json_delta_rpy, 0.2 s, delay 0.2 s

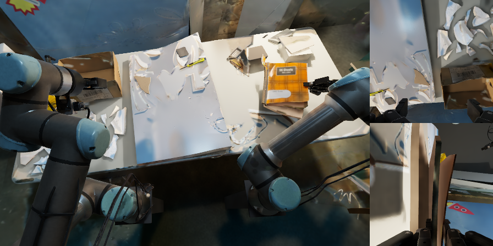R 525 -589 146, 24 95 -19, 5 18 98, 19. L 369 363 458, 49 -1 -87, 0 100 -1, 88. Camera -32 53 1023, 40 -1 -92, -5 -100 -2

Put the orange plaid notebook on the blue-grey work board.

{"right": {"position": {"x": -4.2, "y": 26.0, "z": 6.4}, "rotation": {"roll": 0.0, "pitch": 0.0, "yaw": 1.3}, "grip": 0.00}}
